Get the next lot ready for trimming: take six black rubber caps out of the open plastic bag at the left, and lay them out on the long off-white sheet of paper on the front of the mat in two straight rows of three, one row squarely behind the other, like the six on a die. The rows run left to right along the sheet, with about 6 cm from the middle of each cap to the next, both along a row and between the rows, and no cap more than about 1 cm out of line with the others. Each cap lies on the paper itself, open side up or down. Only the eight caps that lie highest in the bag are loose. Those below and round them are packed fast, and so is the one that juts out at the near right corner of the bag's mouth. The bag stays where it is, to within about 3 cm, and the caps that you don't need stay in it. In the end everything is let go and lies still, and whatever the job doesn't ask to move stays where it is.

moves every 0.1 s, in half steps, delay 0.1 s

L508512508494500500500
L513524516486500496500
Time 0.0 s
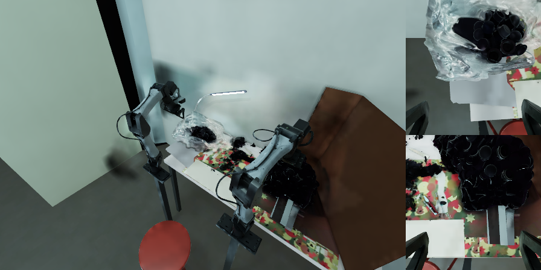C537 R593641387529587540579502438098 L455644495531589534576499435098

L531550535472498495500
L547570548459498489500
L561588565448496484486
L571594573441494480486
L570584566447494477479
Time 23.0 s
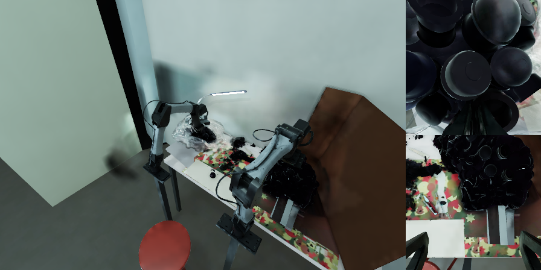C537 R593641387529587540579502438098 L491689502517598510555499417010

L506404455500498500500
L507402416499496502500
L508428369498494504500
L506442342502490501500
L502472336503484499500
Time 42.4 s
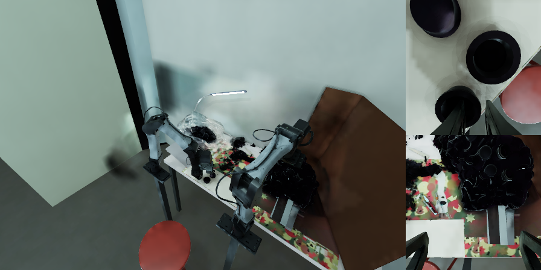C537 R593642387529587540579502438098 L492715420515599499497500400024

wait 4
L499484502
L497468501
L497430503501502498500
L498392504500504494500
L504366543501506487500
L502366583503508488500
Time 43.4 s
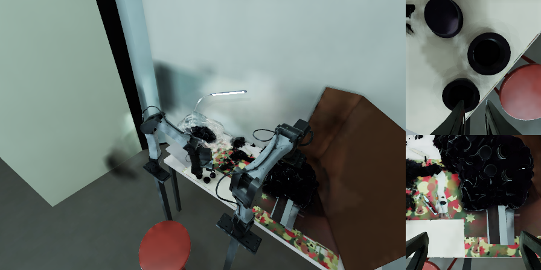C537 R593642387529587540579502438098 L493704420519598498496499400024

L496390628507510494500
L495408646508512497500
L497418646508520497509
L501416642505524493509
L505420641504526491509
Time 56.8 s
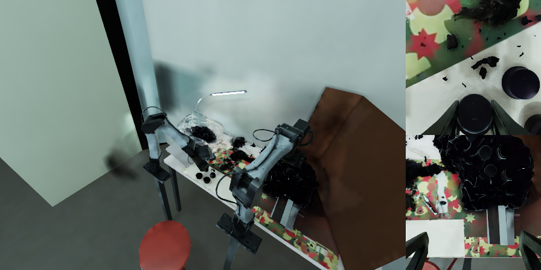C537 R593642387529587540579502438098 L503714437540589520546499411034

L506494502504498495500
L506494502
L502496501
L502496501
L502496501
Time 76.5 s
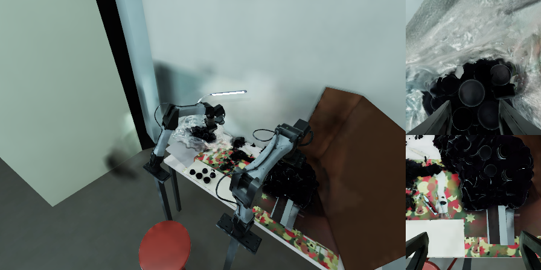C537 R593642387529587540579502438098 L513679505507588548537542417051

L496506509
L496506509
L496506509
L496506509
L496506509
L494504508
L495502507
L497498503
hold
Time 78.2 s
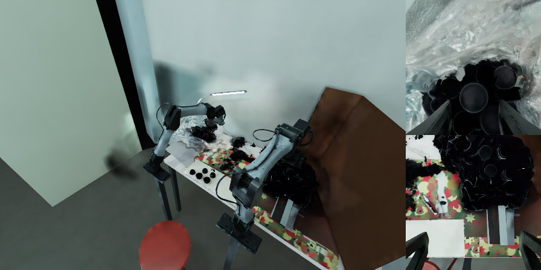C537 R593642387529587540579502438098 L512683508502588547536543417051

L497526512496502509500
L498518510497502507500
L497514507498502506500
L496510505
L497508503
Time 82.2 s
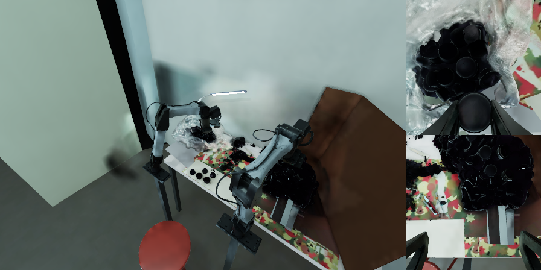C537 R593642387529587540579502438098 L502673485506591541526538411035

L478540352486516461500
L483568367486516461500
L491582379484514461500
L498590397486512461500
L506588409486510461500
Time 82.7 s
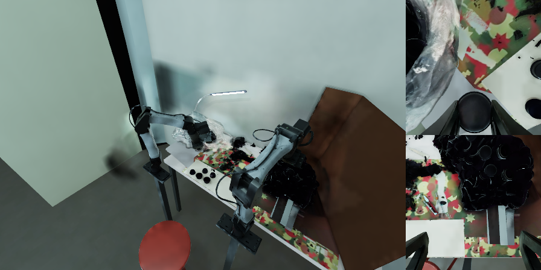C537 R593642387529587540579502438098 L491687458523592533516530406035

L515576428486508461500
L522564442487506464500
L526548459490502467500
L527540466490502472500
L525532476492500477500
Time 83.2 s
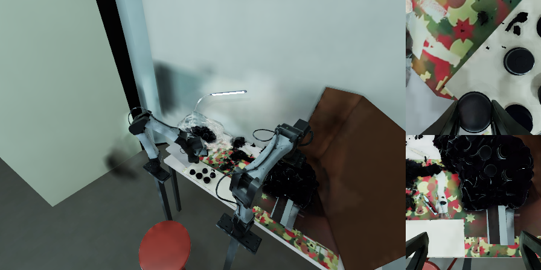C537 R593642387529587540579502438098 L489705447534590527513524404035

L520532483493500482500
L515530485493500486500
L510526487494500489500
L510520487493500491500
L508518486493500491500
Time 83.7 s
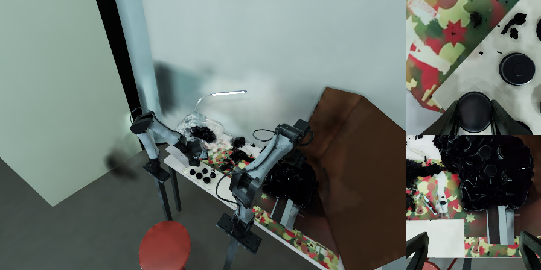C537 R593642387529587540579502438098 L490711446538589526514523404035

L505516487495500491500
L501514487494500493500
L501510487494500493500
L501508487494500493500
L499508487493500495500
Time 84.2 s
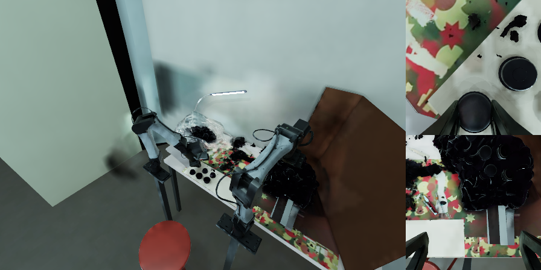C537 R593642387529587540579502438098 L492712446540588526514522404035

L497508488493500495500
L497508488495500496500
L497508488495500496500
L497506488495500496500
L497506488495500496500
L497506488495500496500
L497506488495500496500
L497506488494500498500
L498504490494500498500
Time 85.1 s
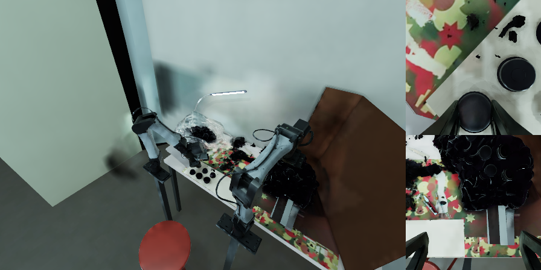C537 R593642387529587540579502438098 L491713445540588526514522403035

L500500494495500496500
L500500494
L500500496
L502498496
L502498496
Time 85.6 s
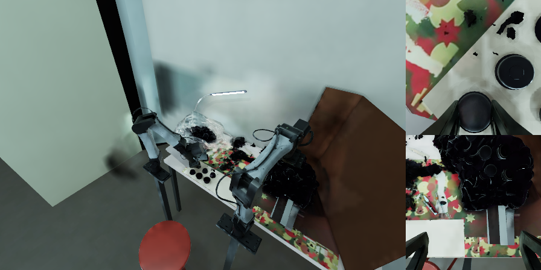C537 R593642387529587540579502438098 L491714445540588525514521403035

L502498496
L502498496
L502498496
L502498496
L502498496
hold
L501496498
L501496498
L500498500500500500517
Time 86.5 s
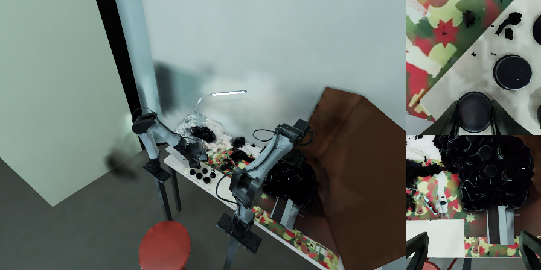C537 R593642387529587540579502438098 L491714444541588524514520403035

L500498500500500500517
L501498498500500500511
hold
hold
hold
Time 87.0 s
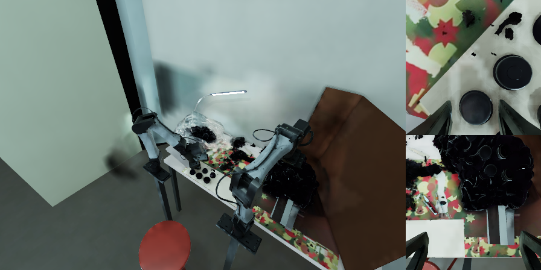C537 R593642387529587540579502438098 L491714444541588524514520403050

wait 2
L498484499
L494468498
L485430494497490501500
L480396491497480503500
L449384524493468506500
L409394561493460512500
L371426595491456520500
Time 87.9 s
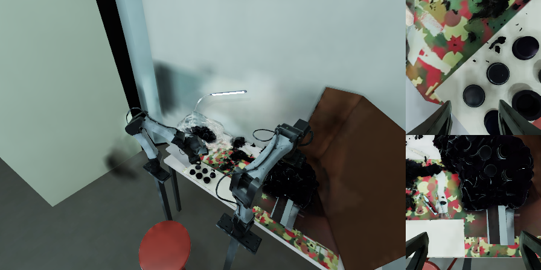C537 R593642387529587540579502438098 L490697443543587524523515404050

L359444601490458524500
L375458584488468523500
L394462566489478521500
L420470544490488518500
L437474532492496514500
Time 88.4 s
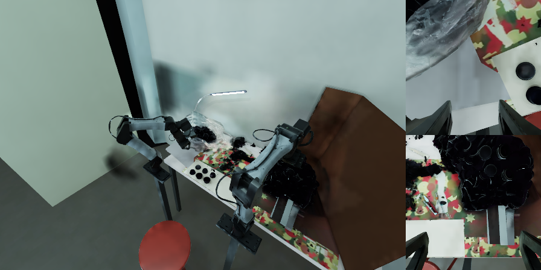C537 R593642387529587540579502438098 L467684465527591531553513416050

L455480518493500510500
L469482513495502507500
L480484507497504503500
L487486505
L492486503
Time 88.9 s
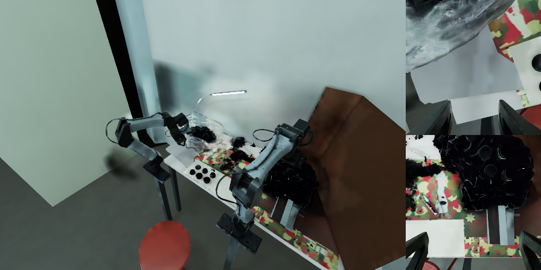C537 R593642387529587540579502438098 L461683468522593529556512418050

L495486502
L497486501
L497488501
L499488502
L499488502
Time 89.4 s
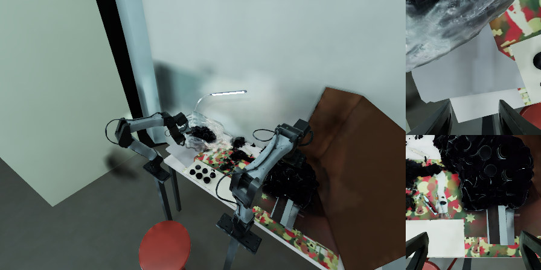C537 R593642387529587540579502438098 L460683468522593528555512417050

L499488502
L499488502
L499488502
L499490502
L497494501
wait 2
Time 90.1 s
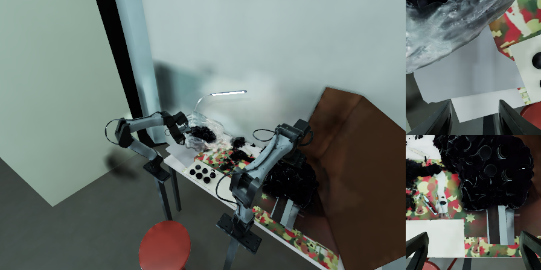C537 R593642387529587540579502438098 L460681469523593529554513417050

hold
hold
hold
hold
hold
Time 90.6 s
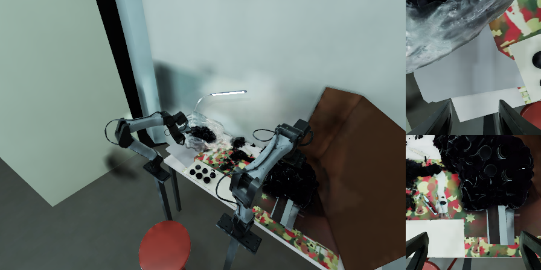C537 R593642387529587540579502438098 L460681469522593528554513417050

hold
hold
hold
hold
hold
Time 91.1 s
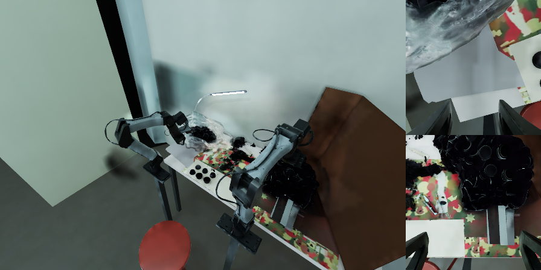C537 R593642387529587540579502438098 L460681469523593528554513417050

hold
hold
hold
hold
hold
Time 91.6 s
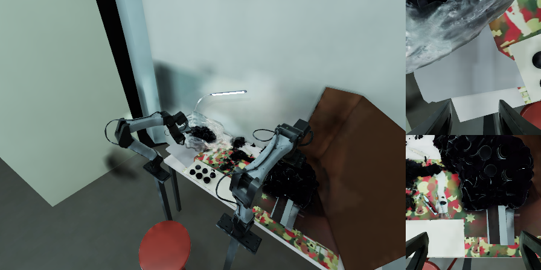C537 R593642387529587540579502438098 L460681469523593528554513417050

done
